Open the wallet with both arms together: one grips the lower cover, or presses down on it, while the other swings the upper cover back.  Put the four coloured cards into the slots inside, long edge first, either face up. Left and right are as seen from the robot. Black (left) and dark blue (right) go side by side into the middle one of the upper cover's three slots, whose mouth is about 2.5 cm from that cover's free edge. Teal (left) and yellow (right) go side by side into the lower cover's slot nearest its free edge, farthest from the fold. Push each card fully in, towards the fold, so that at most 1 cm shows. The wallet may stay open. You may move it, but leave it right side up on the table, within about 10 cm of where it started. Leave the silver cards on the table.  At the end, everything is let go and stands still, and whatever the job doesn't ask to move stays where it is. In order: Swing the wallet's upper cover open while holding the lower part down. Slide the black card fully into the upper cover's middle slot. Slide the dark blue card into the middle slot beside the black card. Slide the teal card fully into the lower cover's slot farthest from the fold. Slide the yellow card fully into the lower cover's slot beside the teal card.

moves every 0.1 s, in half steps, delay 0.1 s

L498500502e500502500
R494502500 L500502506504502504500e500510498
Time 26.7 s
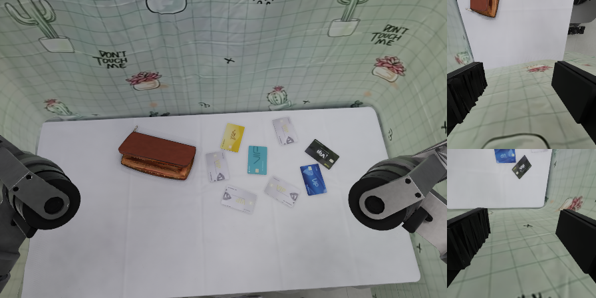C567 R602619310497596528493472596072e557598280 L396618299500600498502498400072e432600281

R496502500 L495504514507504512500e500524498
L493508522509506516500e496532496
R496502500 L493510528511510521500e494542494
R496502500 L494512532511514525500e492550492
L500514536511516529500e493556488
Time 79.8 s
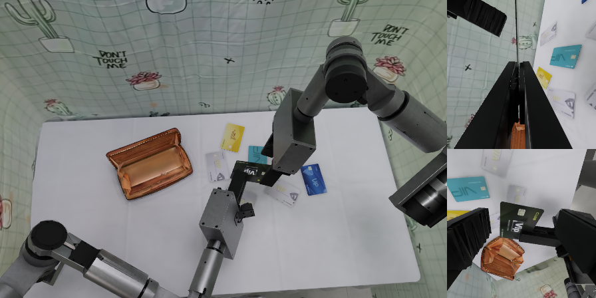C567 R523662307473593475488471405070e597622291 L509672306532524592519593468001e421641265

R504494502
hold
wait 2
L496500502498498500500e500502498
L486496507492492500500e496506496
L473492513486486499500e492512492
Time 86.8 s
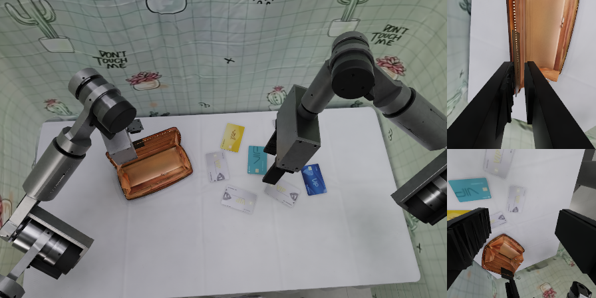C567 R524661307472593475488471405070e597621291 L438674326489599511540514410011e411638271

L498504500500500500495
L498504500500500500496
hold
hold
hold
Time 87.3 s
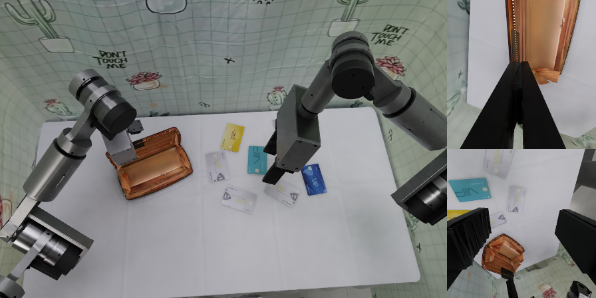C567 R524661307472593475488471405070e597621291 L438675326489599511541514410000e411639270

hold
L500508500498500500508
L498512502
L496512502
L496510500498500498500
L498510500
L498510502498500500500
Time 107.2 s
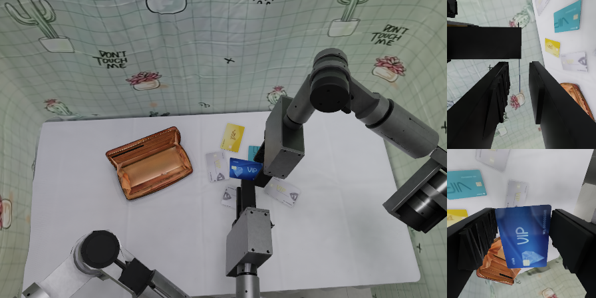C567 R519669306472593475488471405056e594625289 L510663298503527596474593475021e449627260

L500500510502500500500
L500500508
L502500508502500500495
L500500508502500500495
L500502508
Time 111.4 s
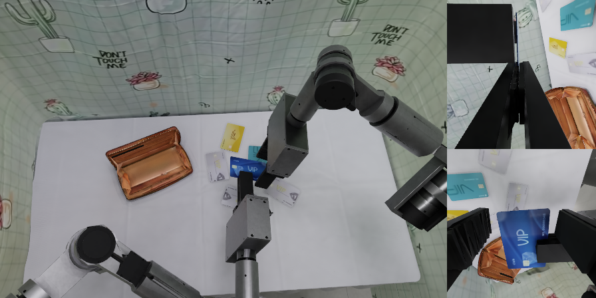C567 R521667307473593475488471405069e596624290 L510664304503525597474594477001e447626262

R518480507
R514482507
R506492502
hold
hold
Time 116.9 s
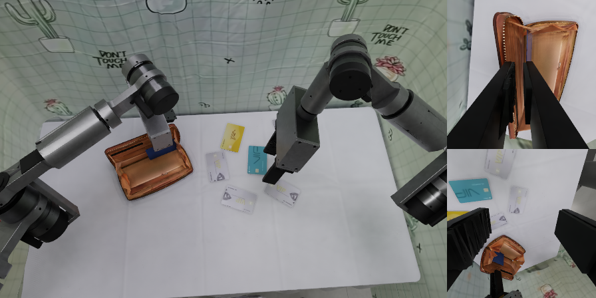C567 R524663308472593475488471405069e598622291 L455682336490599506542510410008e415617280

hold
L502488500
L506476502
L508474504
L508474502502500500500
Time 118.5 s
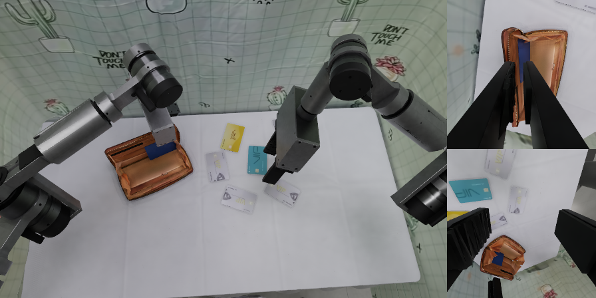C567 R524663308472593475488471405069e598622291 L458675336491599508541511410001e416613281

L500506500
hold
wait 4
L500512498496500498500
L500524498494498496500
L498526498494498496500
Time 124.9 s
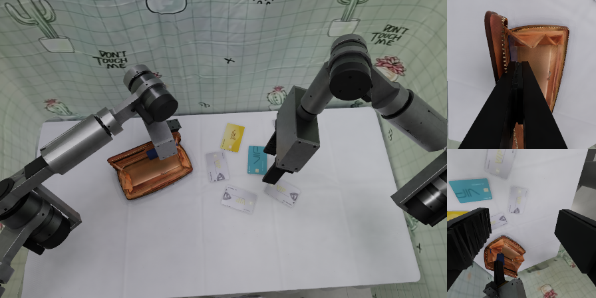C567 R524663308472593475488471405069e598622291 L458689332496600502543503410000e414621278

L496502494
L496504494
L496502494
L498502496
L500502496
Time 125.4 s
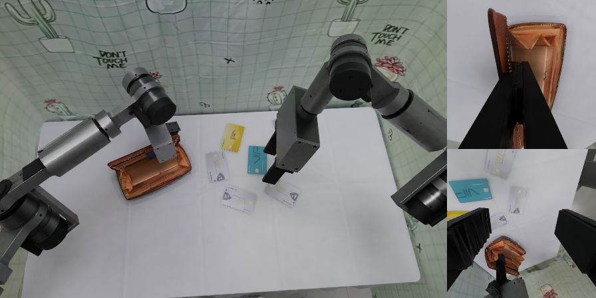C567 R524663308472593475488471405069e598622291 L458690330496600501543502410000e412622278

L500502494
L500502494
L500502496
hold
hold
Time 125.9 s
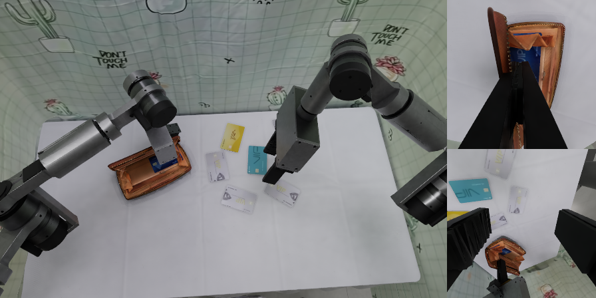C567 R524663308472593475488471405069e598622291 L458690329496600501543503410000e412622278

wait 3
L498498500
L498494500
L496492504
L496490508
L498492506
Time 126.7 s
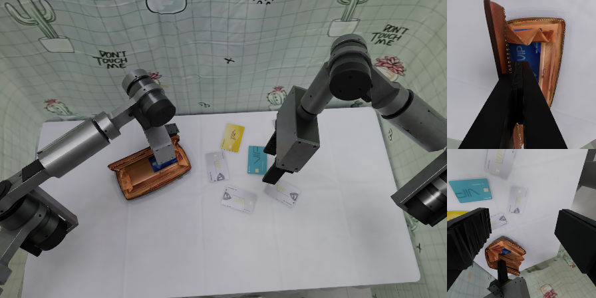C567 R524663308472593475488471405069e598622291 L457690329495600500544502410000e412622278

L498496506
L498498504
L498498504
L498498504
L498498504
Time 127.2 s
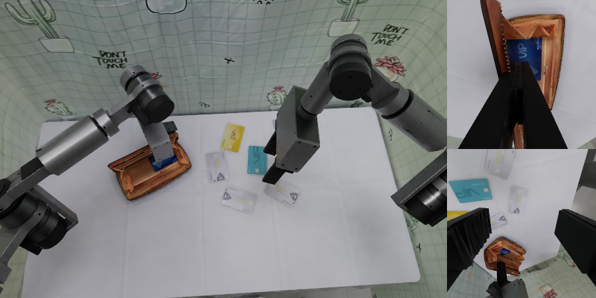C567 R524663308472593475488471405069e598622291 L456689330495600500544502410000e412621279

L498498504
L498498504
hold
hold
hold
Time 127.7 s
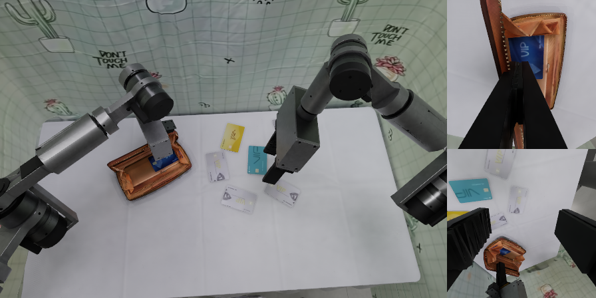C567 R524663308472593475488471405069e598622291 L455689331494600500544502410000e412621279

hold
L498502504
L496502508
L498502506
L498502506
L496502506
L496502506
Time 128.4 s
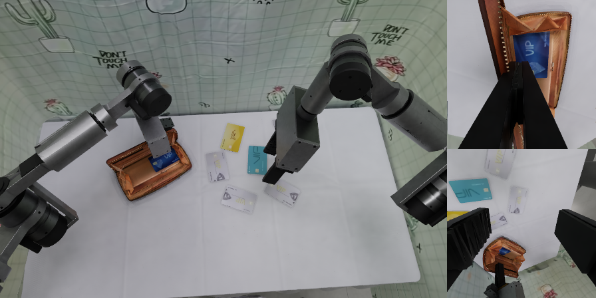C567 R524663308472593475488471405069e598622291 L454689333495600499545502411000e413620279

L496502506
L498502504
L498502504
L498500504
L498500504
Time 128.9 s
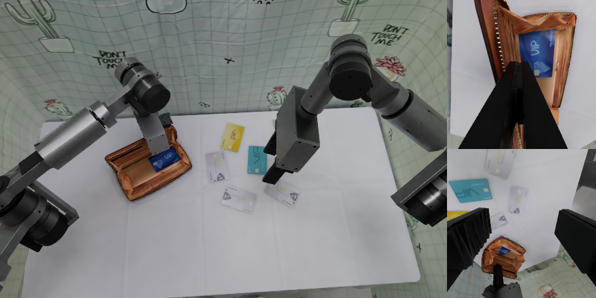C567 R524663308472593475488471405069e598622291 L453689334495600500545502411000e413619279

L498500504
L498500504
L498500504
L498502504
L498502504
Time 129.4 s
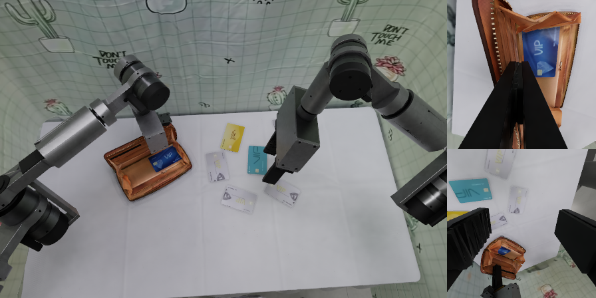C567 R524663308472593475488471405069e598622291 L452689336494600500545503411000e414619279

L498500504
L498500504
L498500504
L498500504
hold
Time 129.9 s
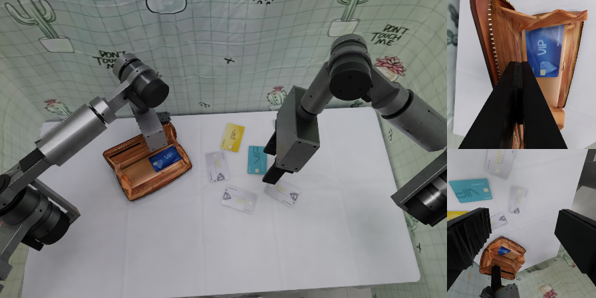C567 R524663308472593475488471405069e598622291 L451689337494600500545503411000e414618279

hold
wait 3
L502502490500498500500
L505504482500496500500
L503504488
L504508490500496500500
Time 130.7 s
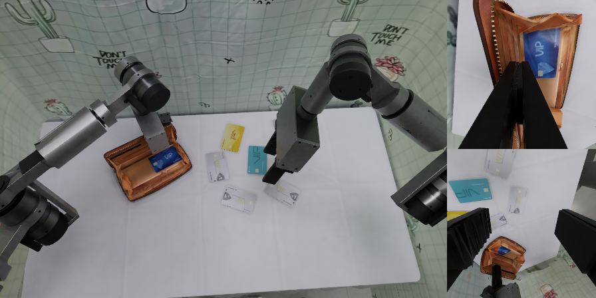C567 R524663308472593475488471405069e598622291 L453689335495600501545504411000e413619279

L507510488
L505508488500496500500
L504508490500494500500
L504510492
L504508494
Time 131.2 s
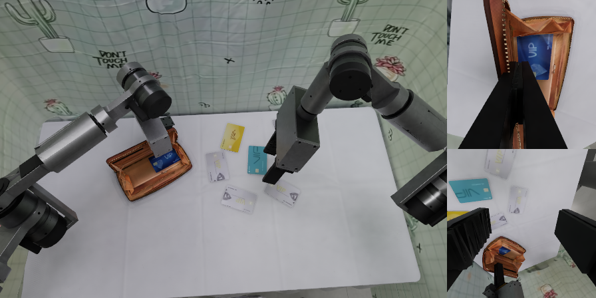C567 R524663308472593475488471405069e598622291 L454690333495600501549504413000e412621279

L502508494500498500500
L502510492
L504512494500498500500
L504512496
L502514494498496500500
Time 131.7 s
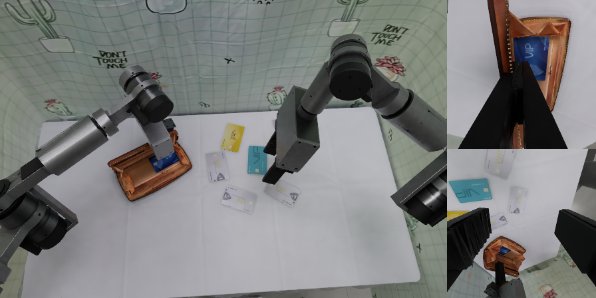C567 R524663308472593475488471405069e598622291 L455690332494600502550504414000e412622278

L504514494
L504516496
L504518496500498498500
L504518494
L504518494
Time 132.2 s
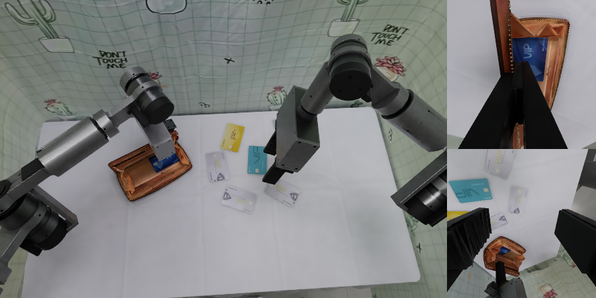C567 R524663308472593475488471405069e598622291 L455690331495600502552504414000e412622278

L504520496500498500500
L504520496
L504522496
L504522498500498500500
L506524498
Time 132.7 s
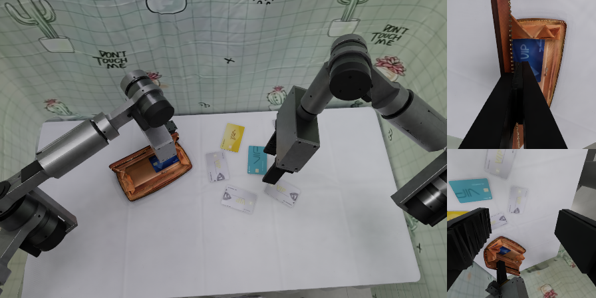C567 R524663308472593475488471405069e598622291 L456690330495600502553505415000e411623278

L504524498498496500500
L504524498
L504526498
L504524500
L504524500
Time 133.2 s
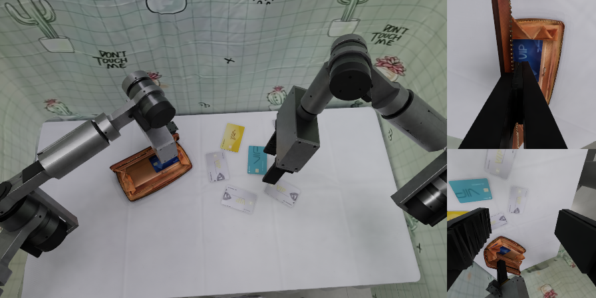C567 R524663308472593475488471405069e598622291 L457691330495600502554504416000e412623278

L502524500
L502522502
L502524502
L502524502
L502524502
L502524502
L502524502
L502524502
L502524502
L502524502
L502510502
L502500502
hold
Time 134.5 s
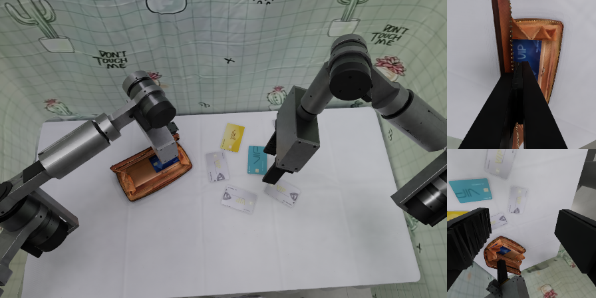C567 R524663308472593475488471405069e598622291 L457691330495600501554504416000e412623278

L502494498
L502486498
L502484498
L500482498
L500490500
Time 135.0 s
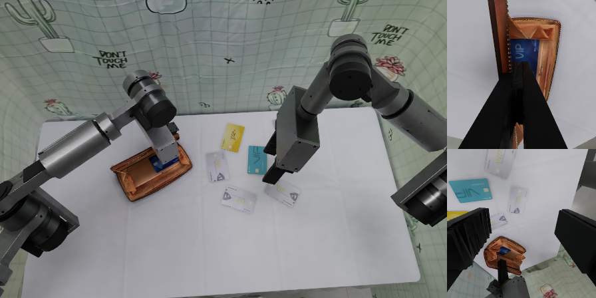C567 R524663308472593475488471405069e598622291 L457690328495600500554503416000e412623278

hold
hold
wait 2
L490494494
L483490485
L487492487
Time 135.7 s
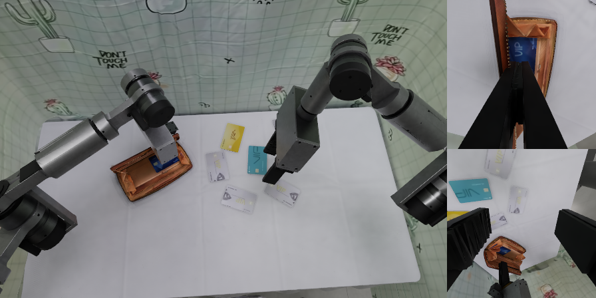C567 R524663308472593475488471405069e598622291 L456687327495600501554503416000e410622278

L484492493
L478486495
L486492497
L488494505
L481492513
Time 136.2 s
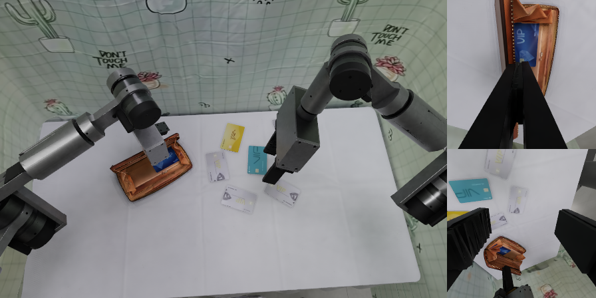C567 R524663308472593475488471405069e598622291 L452685326495600500555503416000e406623278

L488494509
L493496512
L491496522
L487496523
L487498519
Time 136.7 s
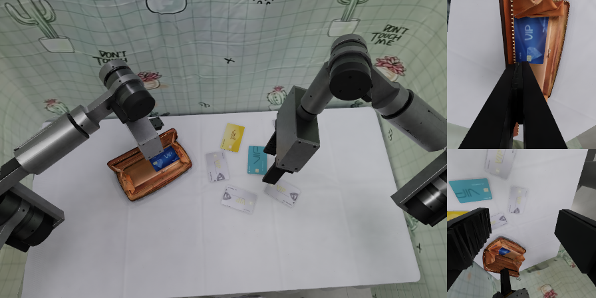C567 R524663308472593475488471405069e598622291 L449684330495600500555502416000e405621279

L489500517
L489500517
L500496504
L510492493
L512492491
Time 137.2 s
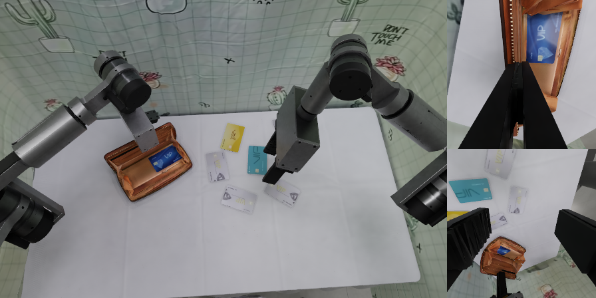C567 R524663308472593475488471405069e598622291 L447684333495600500555503416000e406619280

L510492493
L508494494
L510496495
L510498493
L508498494
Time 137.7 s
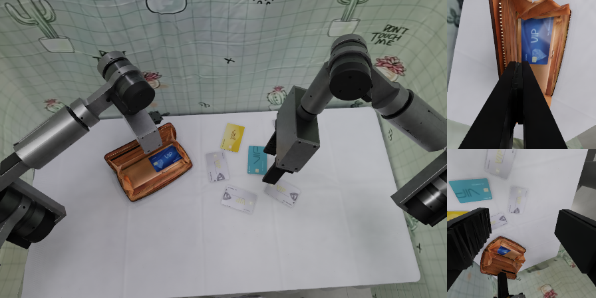C567 R524663308472593475488471405069e598622291 L449682331495600500555503417000e407619280

L508498494
L508498494
L504498498
L502498498
L506498496
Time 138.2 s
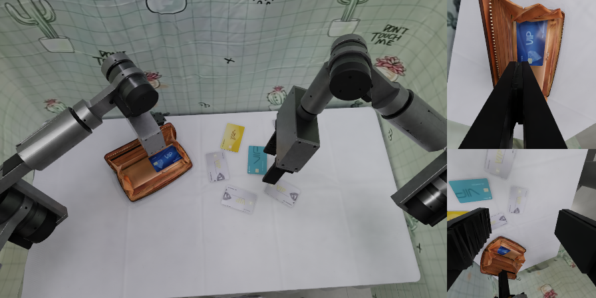C567 R524663308472593475488471405069e598622291 L451681330495600500555503416000e407619280

L506500496
L506500498
L504500498
L504500498
L504498498
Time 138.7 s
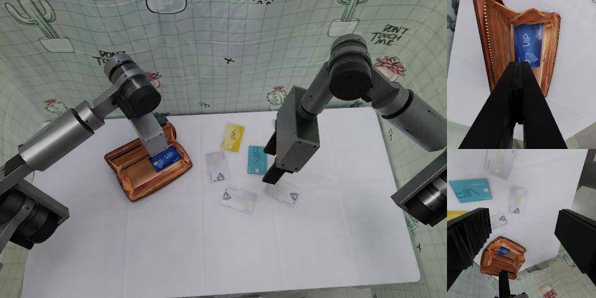C567 R524663308472593475488471405069e598622291 L452681330495600500555503416000e408619280

L504498496
L504500496
L504500498
L504500498
L504500498
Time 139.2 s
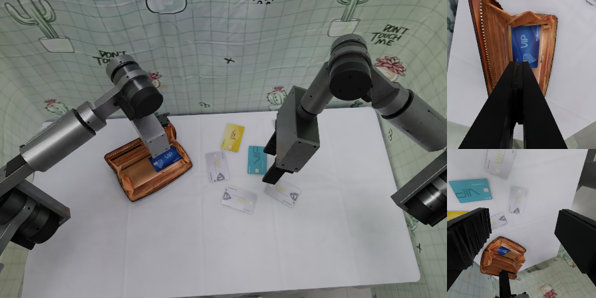C567 R524663308472593475488471405069e598622291 L454681329495600500555503416000e409619280

L504500498
L504498498
L502498498
hold
hold
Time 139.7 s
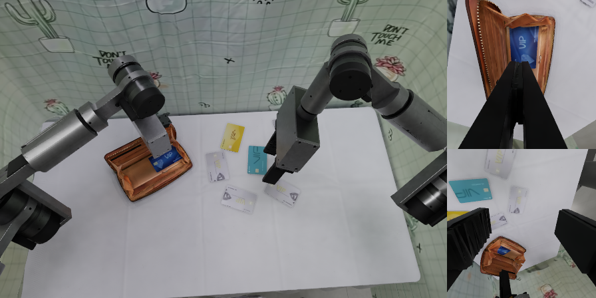C567 R524663308472593475488471405069e598622291 L454681329495600500555503416000e409620279

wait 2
L500512502
L500524502
L500528502
L500530502500498502500
L500516500
L500516500
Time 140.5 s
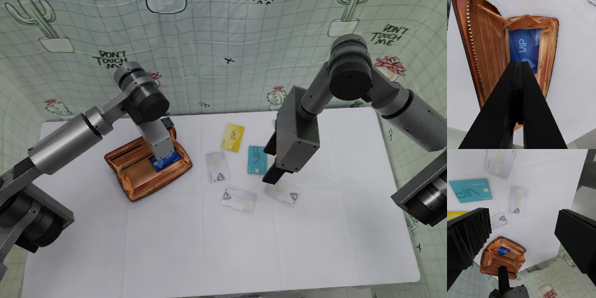C567 R524663308472593475488471405069e598622291 L455685329495600500555503417000e410621279

L502524502
L502526500
L502522500
L502518502502500500500
L502518502
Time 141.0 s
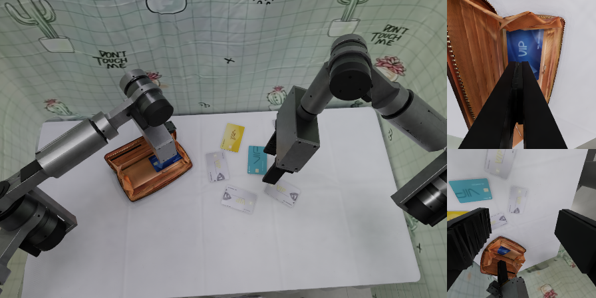C567 R524663308472593475488471405069e598622291 L455691330495600501556504417000e411623278

L502518500
L502516500
L500514500500498502500
L500512500
L502508500
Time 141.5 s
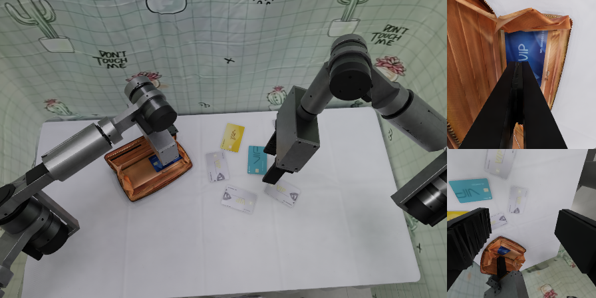C567 R524663308472593475488471405069e598622291 L456695330494600501556504417000e412625277

L500508500
L500510500
L502508500
L502508500
L500508500
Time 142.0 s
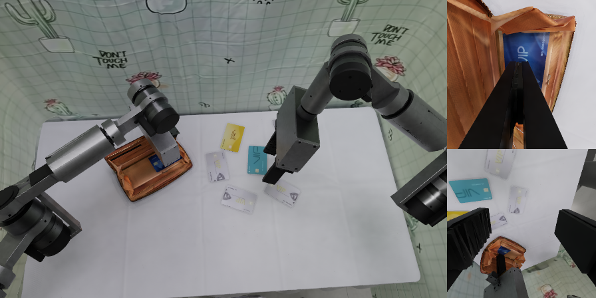C567 R524663308472593475488471405069e598622291 L457697330494600501557505418000e413625277

L500506500
L500506502
L500506500
L502504500
L502504500
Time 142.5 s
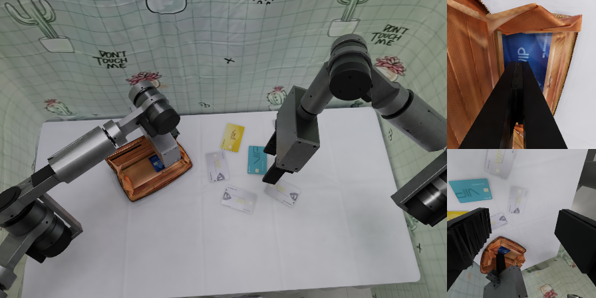C567 R524663308472593475488471405069e598622291 L456699330494600501557505418000e414626276

L500504500
L500504500
L500506500
L500506500
L500504500
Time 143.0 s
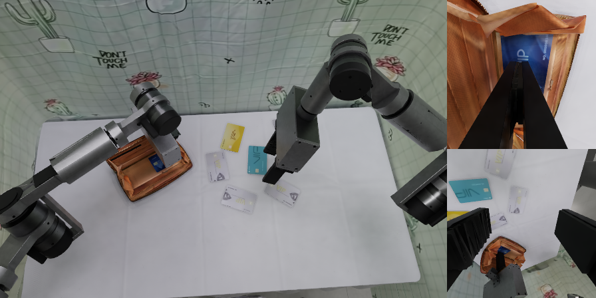C567 R524663308472593475488471405069e598622291 L457700330494600501557505418000e414626276

L500504500
L500504500
hold
hold
hold
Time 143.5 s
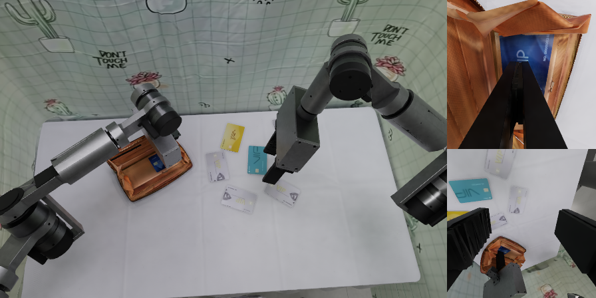C567 R524663308472593475488471405069e598622291 L457701330494600501557505418000e415626276

hold
L500508500
L500514498
L500516496
L500514498
L495506490
L491498482500498500500
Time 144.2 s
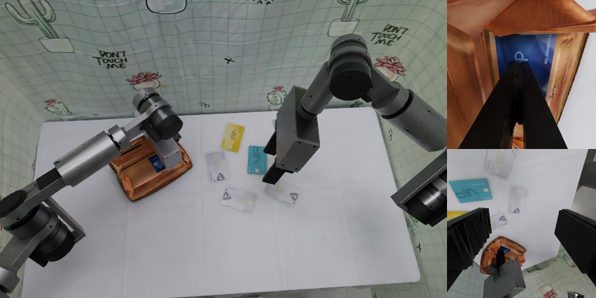C567 R524663308472593475488471405069e598622291 L457704330494600503556506417000e414628275

L495498488
L495500488
L495500484
L497500488
L497500488
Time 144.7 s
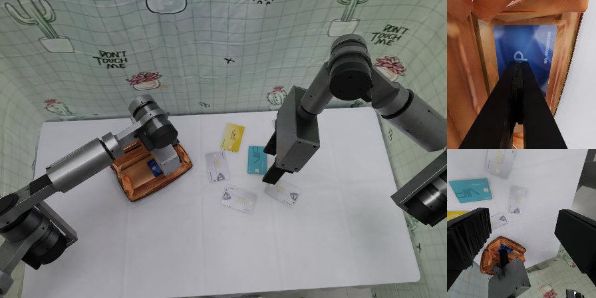C567 R524663308472593475488471405069e598622291 L456703326494600502556505417000e410630275

L495500486
L495500486
L498500490
L500490496
L502478500
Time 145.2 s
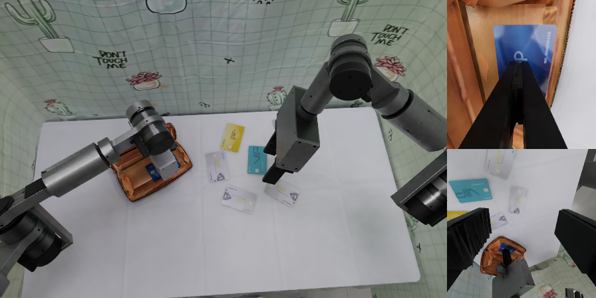C567 R524663308472593475488471405069e598622291 L455703323494600502557505418000e407631274

L504478502
L504490502500500498522
L506498502498502496522
L506500500498502498505
L506500500498502498500
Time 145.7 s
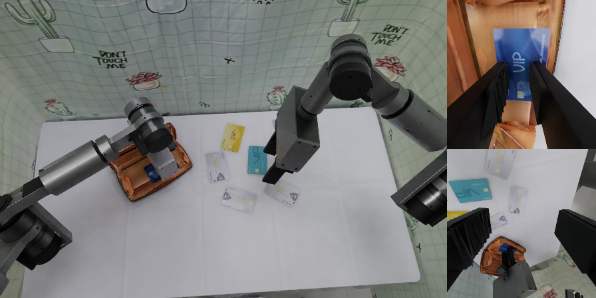C567 R524663308472593475488471405069e598622291 L455701322495600500556503417023e407631275

hold
L502500500498500498522
L504498500496502498522
L504498502
L504498502
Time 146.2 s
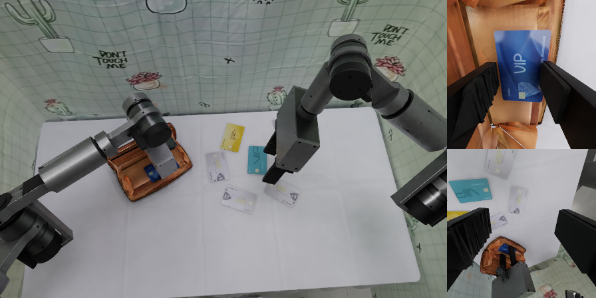C567 R524663308472593475488471405069e598622291 L455700323496600498555500417045e408630275

L504498500498502498521
L504498500496502496521
hold
hold
hold
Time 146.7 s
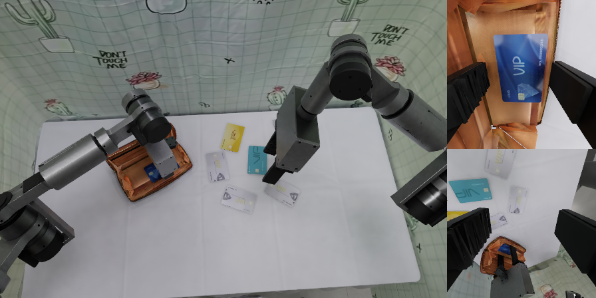C567 R524663308472593475488471405069e598622291 L456700323498600496555498416066e408629275

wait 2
L498510500
L496518496
L494518494
L494516496498500502500
L496510498
L500510496
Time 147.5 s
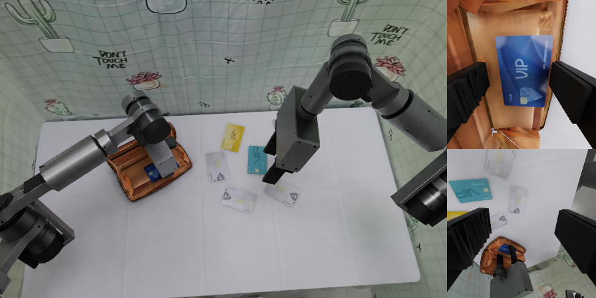C567 R524663308472593475488471405069e598622291 L456702324498600497555499416066e408630275

L500516494
L498516494
L498516494
L500500500500500500500
L500500500500500500500
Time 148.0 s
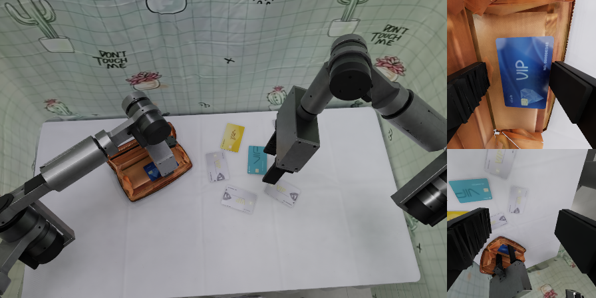C567 R524663308472593475488471405069e598622291 L456702325498600499555500416066e408630275

L504508490
L500496498
L502492498
L502492500
hold
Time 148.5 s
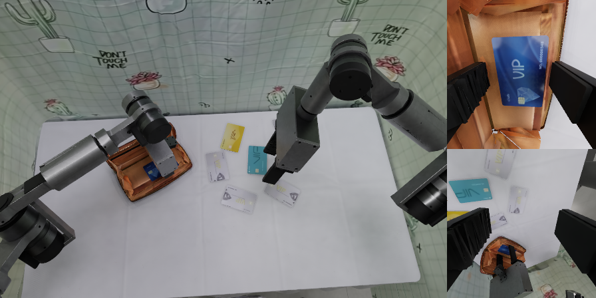C567 R524663308472593475488471405069e598622291 L456701324498600497555499416066e408630275

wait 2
L498502498
L498504496496500498500
L498504496
hold
L500504498
